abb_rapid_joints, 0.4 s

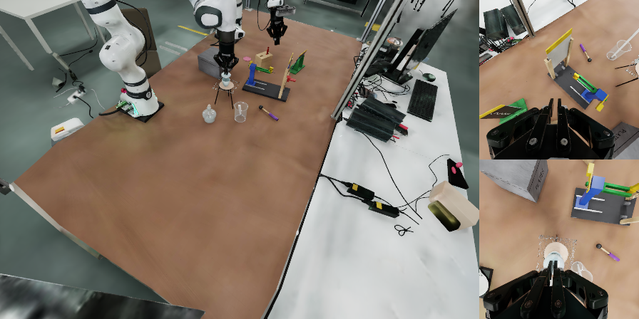R joints 16 -10 23 -142 5 133 -71, 353 -232 211, 0 2 -100, 96 29 0, 7. L joints 11 3 -50 -132 5 157 -3, 489 149 251, 31 -25 -92, -63 -78 0, 13. Camera 860 -1147 876, -22 54 -81, 89 46 7
T_ROB_R: MoveAbsJ [16.3,-9.9,23.0,-141.7,5.1,133.4,-70.7], vmax, fine, tool0;
T_ROB_R: g_MoveTo 7.0;
T_ROB_L: MoveAbsJ [11.3,3.1,-49.8,-131.6,5.4,157.1,-2.5], vmax, fine, tool0;
T_ROB_L: g_MoveTo 12.9;

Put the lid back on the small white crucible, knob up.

T_ROB_R: MoveAbsJ [16.1,-7.4,23.3,-142.2,4.1,136.1,-69.8], vmax, fine, tool0;
T_ROB_R: g_MoveTo 0.0;
T_ROB_L: MoveAbsJ [0.6,14.6,-46.9,-119.4,18.9,142.6,-35.6], vmax, fine, tool0;
T_ROB_L: g_MoveTo 52.5;
